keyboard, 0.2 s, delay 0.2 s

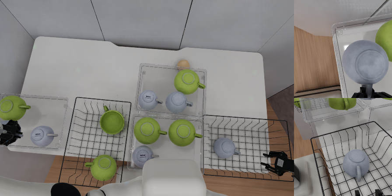R 473 912 20, -60 76 26, 39 0 92, 32. L -486 836 109, 0 100 0, 23 0 97, 10. Camera 1032, 0 96 29, 100 0 0

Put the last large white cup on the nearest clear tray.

R> a13 f19 w6 L> f6 s1 j1 x10
